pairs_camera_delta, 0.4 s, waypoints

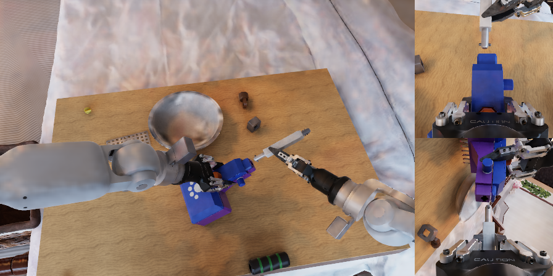R 166 32 826, -67 -45 59, -50 -31 -81, 19. L 60 101 872, 70 16 70, 32 80 -50, 42. Camera 977, 0 -53 -85

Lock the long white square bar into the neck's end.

R: position x=-5 y=+4 z=+2 rotation rx=-0.2 ry=-0.2 rz=+0.0 grip=-15 | L: position x=+0 y=+0 z=+0 rotation rx=-0.2 ry=+0.0 rz=+0.0 grip=-14
